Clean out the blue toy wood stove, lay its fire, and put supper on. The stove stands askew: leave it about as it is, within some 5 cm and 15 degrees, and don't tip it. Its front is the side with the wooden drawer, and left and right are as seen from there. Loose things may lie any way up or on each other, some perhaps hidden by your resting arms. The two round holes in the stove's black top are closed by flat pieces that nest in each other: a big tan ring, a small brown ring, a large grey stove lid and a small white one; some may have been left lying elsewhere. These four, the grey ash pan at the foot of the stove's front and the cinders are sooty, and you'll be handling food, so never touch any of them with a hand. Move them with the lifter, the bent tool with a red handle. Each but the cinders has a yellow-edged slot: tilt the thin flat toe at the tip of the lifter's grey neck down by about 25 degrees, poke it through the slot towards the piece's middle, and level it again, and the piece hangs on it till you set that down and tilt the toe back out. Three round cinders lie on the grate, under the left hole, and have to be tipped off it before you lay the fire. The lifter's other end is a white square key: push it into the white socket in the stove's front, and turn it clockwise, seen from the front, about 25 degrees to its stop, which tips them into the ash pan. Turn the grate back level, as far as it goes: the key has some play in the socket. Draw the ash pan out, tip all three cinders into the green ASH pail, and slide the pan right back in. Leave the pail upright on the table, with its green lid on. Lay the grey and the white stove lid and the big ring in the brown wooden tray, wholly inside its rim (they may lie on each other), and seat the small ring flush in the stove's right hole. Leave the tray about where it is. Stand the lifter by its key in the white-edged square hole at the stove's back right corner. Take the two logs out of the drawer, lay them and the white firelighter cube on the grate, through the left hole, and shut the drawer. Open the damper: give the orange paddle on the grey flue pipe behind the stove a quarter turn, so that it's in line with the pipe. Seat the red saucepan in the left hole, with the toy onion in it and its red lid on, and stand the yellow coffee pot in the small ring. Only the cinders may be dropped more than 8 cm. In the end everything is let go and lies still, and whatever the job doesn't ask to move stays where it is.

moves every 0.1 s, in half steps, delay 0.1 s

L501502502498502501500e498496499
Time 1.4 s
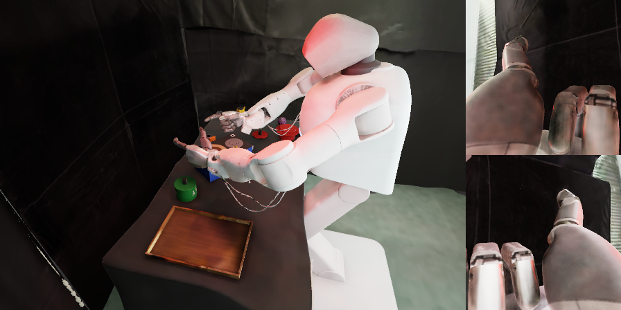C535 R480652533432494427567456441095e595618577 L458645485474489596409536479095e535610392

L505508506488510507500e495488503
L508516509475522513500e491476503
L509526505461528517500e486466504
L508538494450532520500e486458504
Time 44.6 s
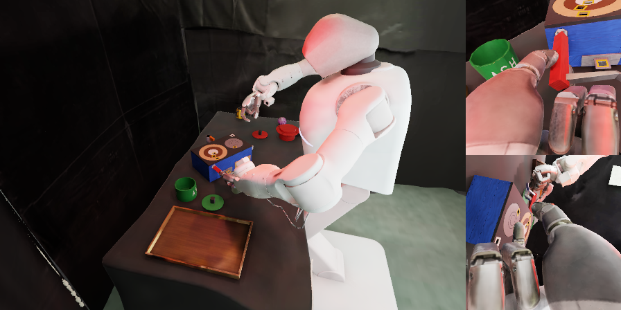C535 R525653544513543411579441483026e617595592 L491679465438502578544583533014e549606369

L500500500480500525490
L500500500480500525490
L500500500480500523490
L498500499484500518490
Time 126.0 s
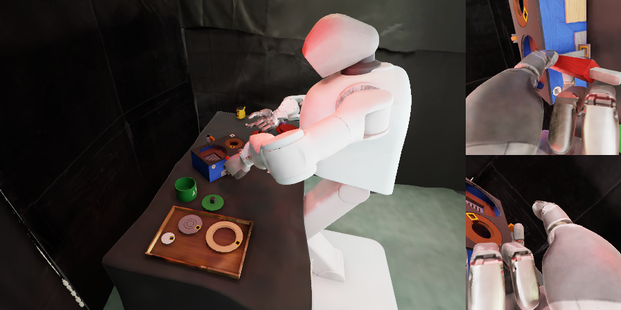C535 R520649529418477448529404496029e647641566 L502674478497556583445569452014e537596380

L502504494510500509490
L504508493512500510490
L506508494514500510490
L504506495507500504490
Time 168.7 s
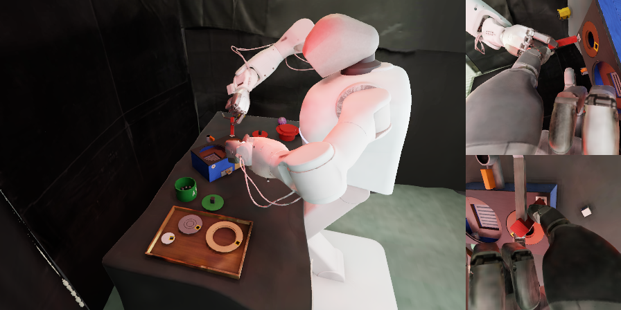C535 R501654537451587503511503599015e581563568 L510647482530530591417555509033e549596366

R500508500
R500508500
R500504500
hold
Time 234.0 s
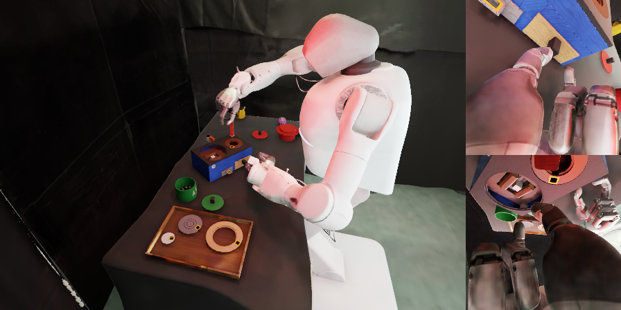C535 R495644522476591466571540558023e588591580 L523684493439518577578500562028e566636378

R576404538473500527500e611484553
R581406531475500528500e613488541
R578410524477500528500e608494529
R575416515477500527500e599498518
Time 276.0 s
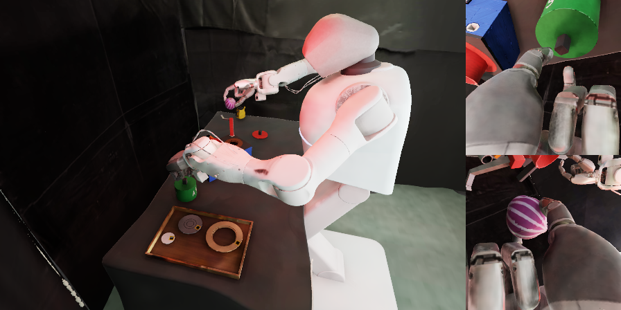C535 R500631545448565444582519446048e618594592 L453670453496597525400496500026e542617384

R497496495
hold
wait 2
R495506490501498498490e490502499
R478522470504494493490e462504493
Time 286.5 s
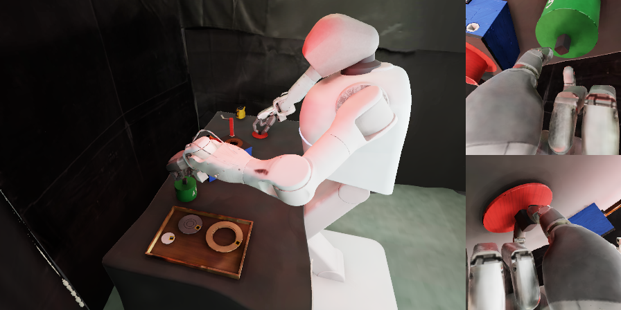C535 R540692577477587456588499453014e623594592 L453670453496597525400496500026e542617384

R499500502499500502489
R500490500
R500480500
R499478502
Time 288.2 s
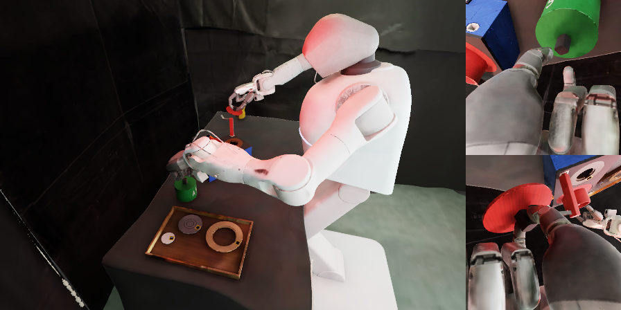C535 R500645567459581458590528467014e613585591 L453670453496597525400496500026e542617384

R465444472503494509490e479486494
R495492496
hold
hold
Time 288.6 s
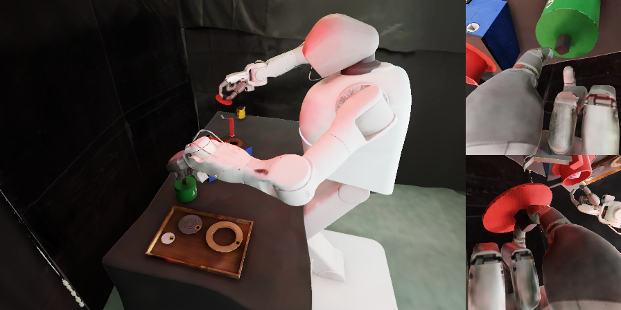C535 R491632561454579458589536471014e606581589 L453670453496597525400496500026e542617384

hold
R491504487499500498490e489500496
R469514451499500491490e459504485
R449530401498500480490e425512471
R444546355497498474490e403522456
R454558323494498471490e397534441
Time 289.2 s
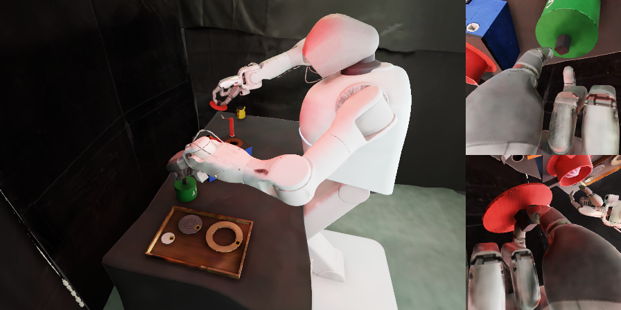C535 R483637546462582458592527470014e596583585 L453670453496597525400496500026e542617384

R471560307492496470490e401542432
R492554315494494471490e415546428
R507542347495496475490e439540440
R508526404496498486490e464526460
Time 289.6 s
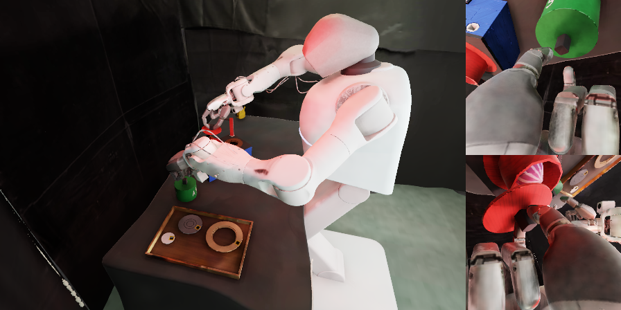C535 R478648508481587453596505472014e577591572 L453670453496597525400496500026e542617384

R505510464497498495490e488510486
R502502494
hold
hold
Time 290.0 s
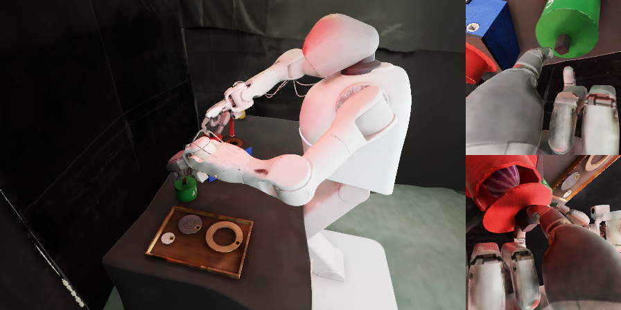C535 R478650500485586452596501473014e574594567 L453670453496597525400496500026e542617384

hold
R500506500
R500510500
R500510500501498498490
R500510500
R501508498
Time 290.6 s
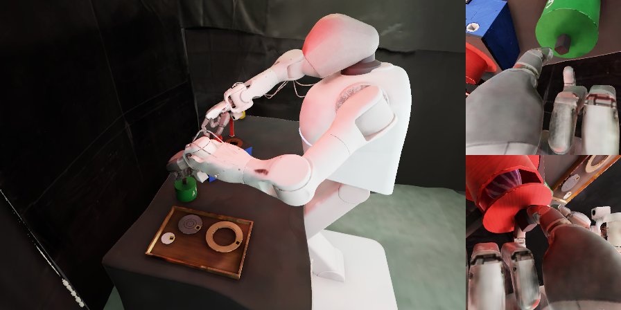C535 R478652500486587452596500473014e573594567 L453670453496597525400496500026e542617384

R501508498
R498508499
R498508499500498500490
R500506500
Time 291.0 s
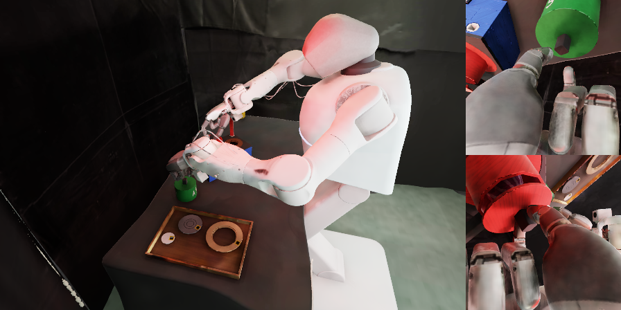C535 R478654500487587452596500474014e573595567 L453670453496597525400496500026e542617384

R500508500
R500508500
R501506498500498500490
R500506500
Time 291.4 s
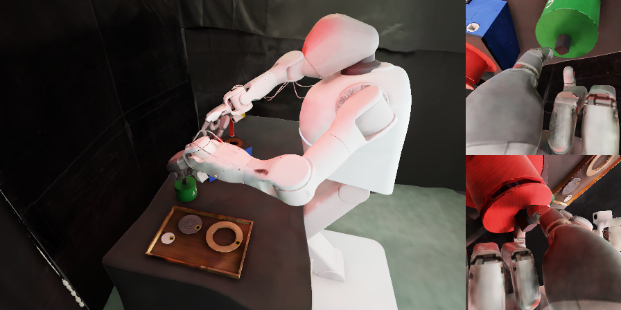C535 R478655500487587452597500474014e573596566 L453670453496597525400496500026e542617384

R500508500
R501506498e495492496
R501504498e495492496
R498504499
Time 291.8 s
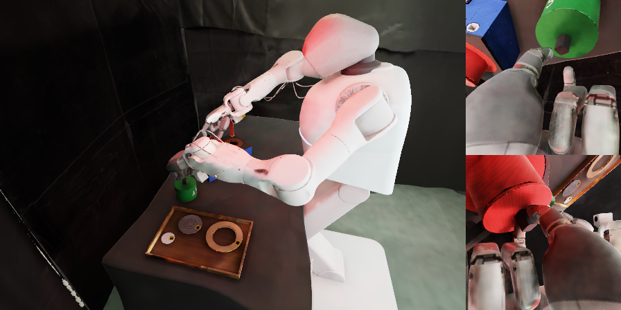C535 R479657500488587452597499475014e572595566 L453670453496597525400496500026e542617384

R498504499
hold
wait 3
R500500500500500500521
R500500500500500500521
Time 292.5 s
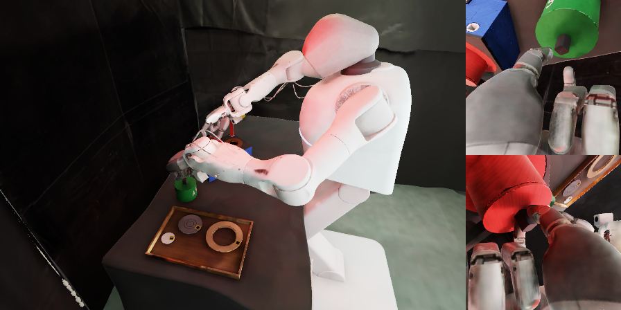C535 R478657499488587452597500475015e572595565 L453670453496597525400496500026e542617384

R500500500500500500513
hold
hold
hold
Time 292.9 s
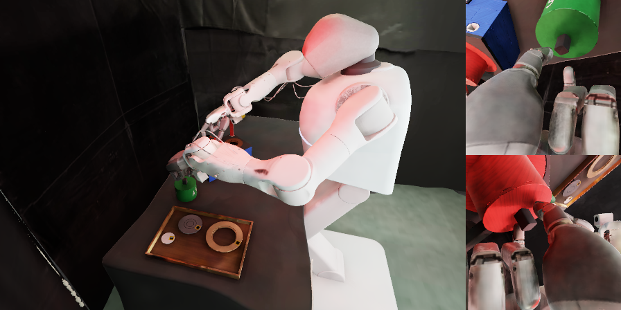C535 R478657499488587452597500475029e572595566 L453670453496597525400496500026e542617384

hold
R501494502
R503486505
R502484507
R500484506
R501480509500500500529
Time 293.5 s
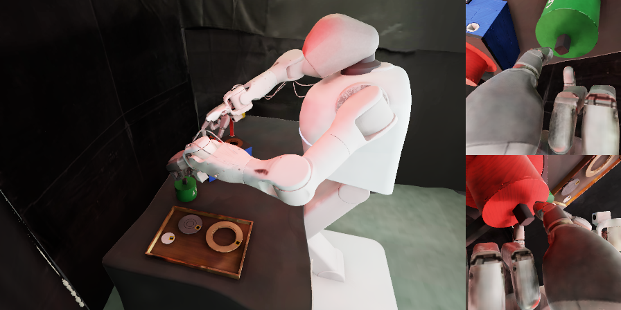C535 R479655500488587451597500475029e573594567 L453670453496597525400496500026e542617384

R501478509500500500529
R501478509501502498514
R501478509
R501488504
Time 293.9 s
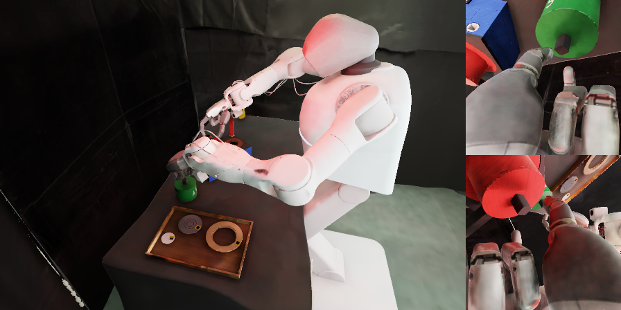C535 R479650502488587452597499475057e574592568 L453670453496597525400496500026e542617384

hold
hold
hold
R487500536503504503500e506500506
R456500623514512510500e519502520
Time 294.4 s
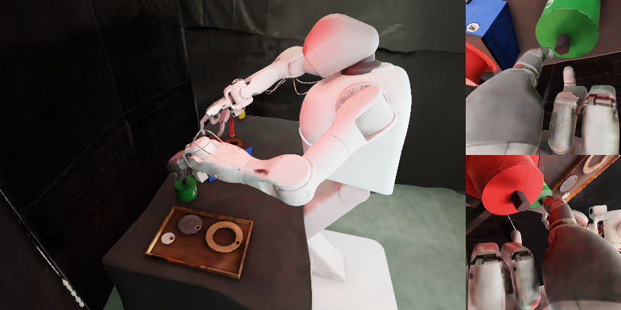C535 R478649504487587452597500474057e575591569 L453670453496597525400496500027e542617384

R440498716525522514500e532502533
R455498764530528511500e539500537
R481498747529526507500e536500532
R500498665520516502500e525500520
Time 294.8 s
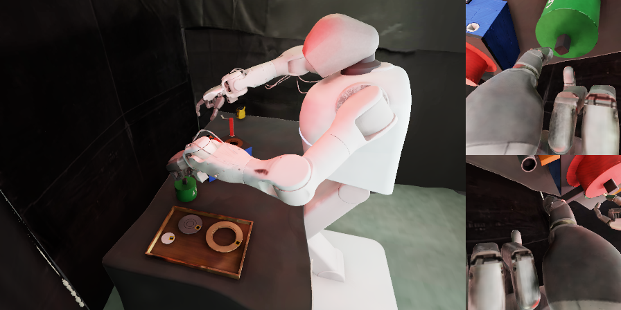C535 R469649550473592473591515460057e581591575 L453670453496597525400496500027e542617384

R504500562506506500500e510500507
R501500509
hold
hold
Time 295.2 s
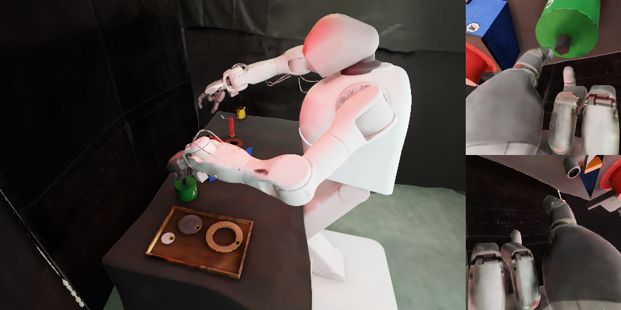C535 R469649564472594479588517456057e584591578 L453670453496597525400496500027e542617384

hold
R536544588515508486500e514504510
R639626783548530452500e544510532
R614596721536524463500e534508525
R669576734537528455500e542508525
R636556677528522463500e532506518
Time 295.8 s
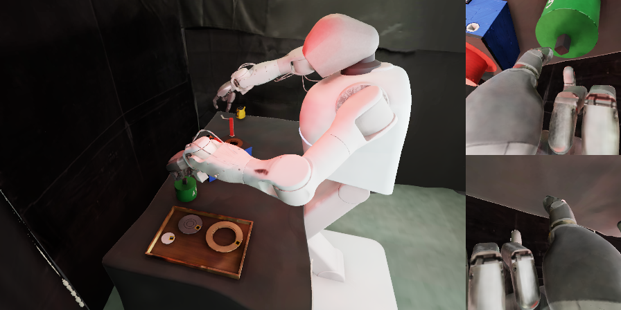C535 R492667608497600508584507446057e590593582 L453670453496597525400496500027e542617384

R617530630519520472500e527504514
R570516574512508483500e515502507
R522504523504504495500
hold
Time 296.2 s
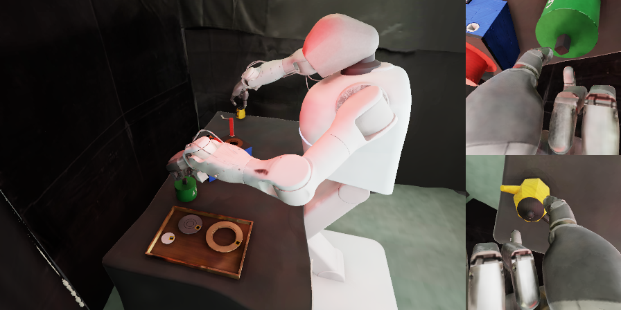C535 R513674633517597520577500437057e595594585 L453670453496597525400496500027e542617384

hold
hold
hold
R502510501500498500512
R501518502500498500512
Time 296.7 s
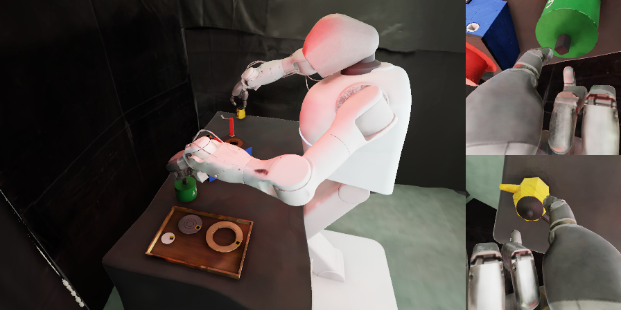C535 R513674633517597520577500437060e595594584 L453670453496597525400496500027e542617384

R501520502500498500506
R500522500
R500522500
R500520500
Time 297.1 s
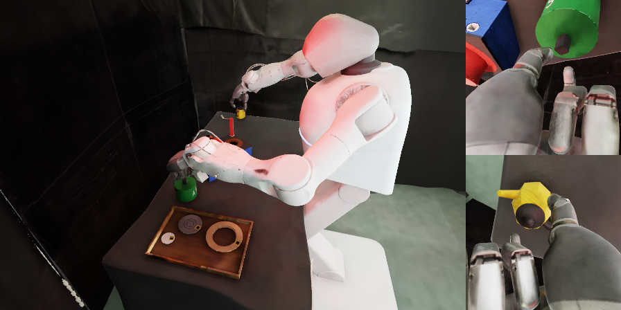C535 R513679633517596520578500437068e593596583 L453670453496597525400496500027e542617384

R501518502
R502514501
R500514500
R499514502
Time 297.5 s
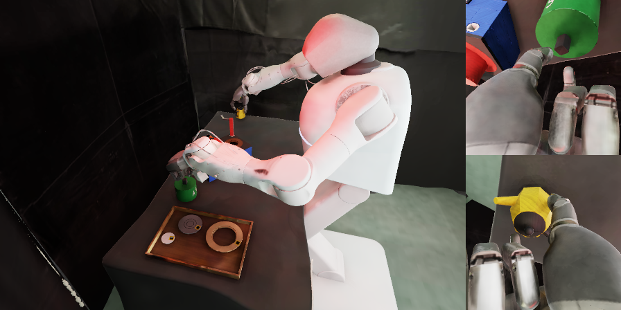C535 R514682634517596520578500437068e592599582 L453670453496597525400496500027e542617384

R500508500499498502460
R499502498499498502460
R500500500500500500460
R500500500500500500460
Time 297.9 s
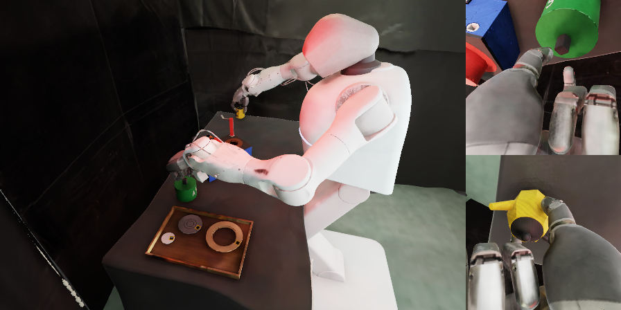C535 R514684634516597520578500438052e592600582 L453670453496597525400496500027e542617384

R500500500500500500460
R500490500
R500480500
R499474502
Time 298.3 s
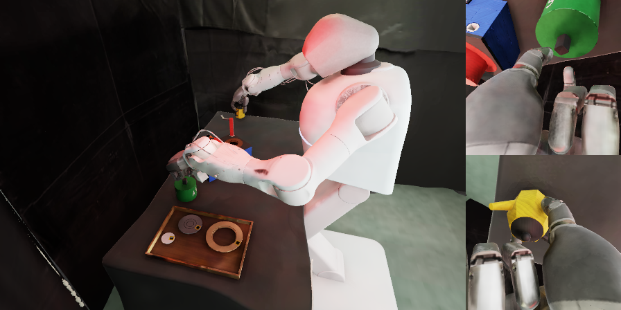C535 R513683633516597520579500438052e592599582 L453670453496597525400496500027e542617384

R499476502
R501476502
R501476502
R501486502
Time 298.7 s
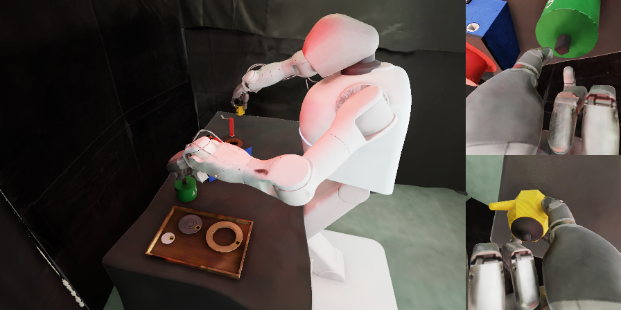C535 R513677633516597520579500438052e594596584 L453670453496597525400496500027e542617384

R501496502
hold
hold
R462486459498492501490e485494493
R375444349494472505490e452478473
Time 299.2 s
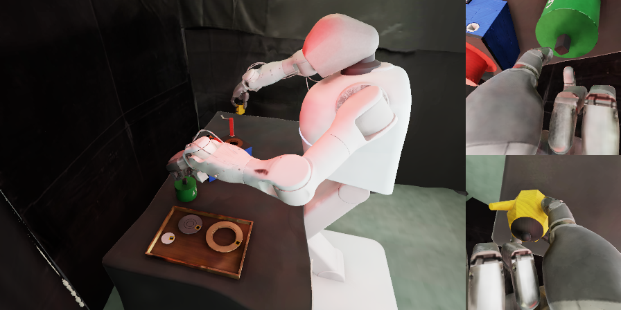C535 R512676632516597520579500439052e593594583 L453670453496597525400496500027e542617384

R299388219495446511490e420456448
R376420311498464508490e448470465
R400398281503460509490e447462455
R429422330504468507490e461468465
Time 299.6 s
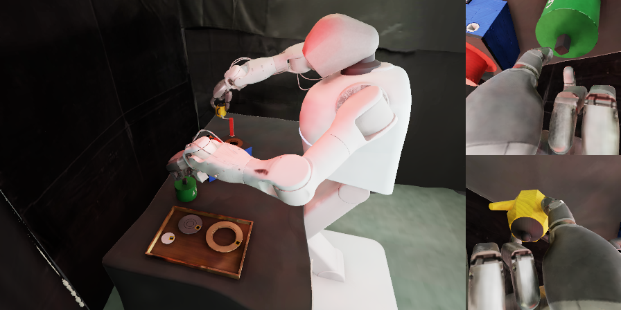C535 R482658587505598521593503464052e582588576 L453670453496597525400496500027e542617384

R436394280507456511490e453458448
R451368228514448510490e447448434
R474396283509458511490e461458444
R495464427505486504490e487484479
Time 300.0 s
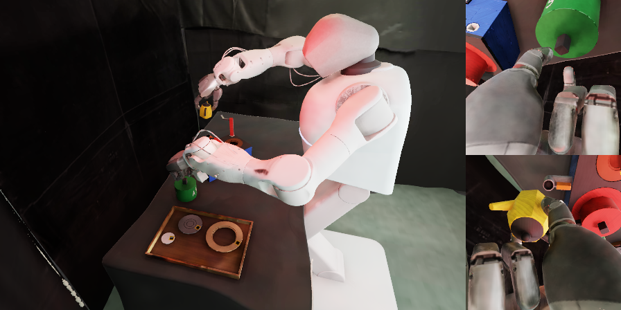C535 R470634537490596526599512497052e572579565 L453670453496597525400496500027e542617384

R499494491
hold
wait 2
R512514493501492498490e506508508
R544546480500476494490e518524529
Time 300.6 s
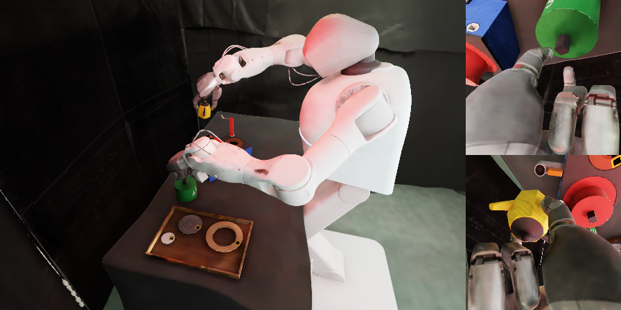C535 R470632532488595527599512502052e572578564 L453670453496597525400496500027e542617384

R581578466500458487490e537542551
R612588461502446486490e551552559
R625576461502444488490e559550560
R612556469500452492490e554540548
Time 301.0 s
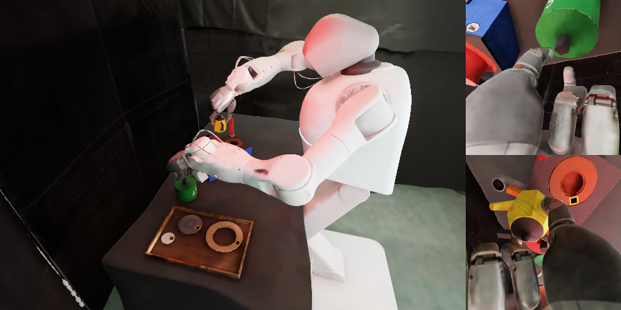C535 R487646525487596525595505531052e578585572 L453670453496597525400496500027e542617384

R572532482499470496490e537524530
R526510496501490498490e515510511
hold
hold
